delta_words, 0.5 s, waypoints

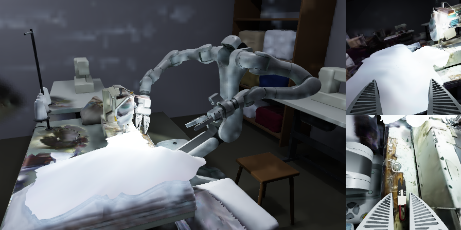R -204 677 1544, -6 86 -51, -92 -25 -30, 36. L 95 503 1201, -87 36 -34, -25 26 93, 119. Camera 705, 0 34 94, 100 0 0

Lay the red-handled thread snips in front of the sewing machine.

R right 11 up 54 away 38 open 9
